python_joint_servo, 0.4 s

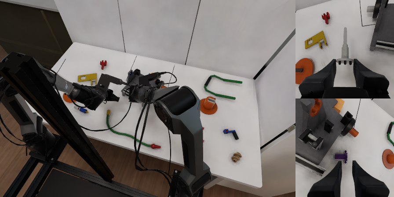R joints 52 113 -63 -57 46 72, 340 -86 84, 58 -21 -79, 24 -88 41, 22. L joints -54 100 -39 75 48 -111, 299 161 92, 67 24 -71, 5 -96 -28, 35. Camera -159 -195 799, 55 16 -82, 29 -96 0
right.servo_j([0.905, 1.967, -1.098, -0.999, 0.802, 1.259])
right.gripper.move(0.022)
left.servo_j([-0.934, 1.754, -0.682, 1.303, 0.831, -1.937])
left.gripper.move(0.035)

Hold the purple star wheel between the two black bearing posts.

right.servo_j([0.941, 2.009, -1.096, -1.035, 0.873, 1.420])
right.gripper.move(0.023)
left.gripper.move(0.000)
